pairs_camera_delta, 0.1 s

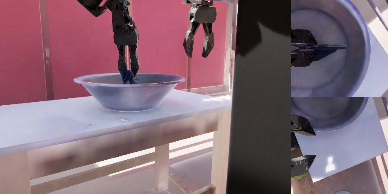R 196 -159 916, -5 92 38, 97 -5 24, 54. L -60 -82 905, 3 89 45, 99 1 -10, 18. Camera 201, 0 -98 -18

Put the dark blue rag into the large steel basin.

R: position x=+0 y=+0 z=+0 grip=+1 | L: position x=+0 y=+55 z=+7 rotation rx=-0.5 ry=-0.1 rz=+0.2 grip=-18
